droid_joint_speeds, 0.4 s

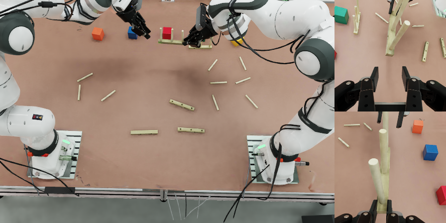R joints 32 11 2 -124 71 145 -110, 483 -90 205, 5 71 -71, 100 -7 0, 17. L joints -1 20 -29 -109 -42 129 82, 501 93 234, -20 -64 -74, -96 -1 27, 43. Camera -315 0 1169, 40 -1 -91, 2 -100 2

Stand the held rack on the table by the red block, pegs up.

[-0.01, 0.00, 0.01, 0.00, 0.00, 0.00, 0.00, 1.00, -0.02, -0.06, -0.08, -0.14, -0.03, 0.29, 0.38, 0.51]
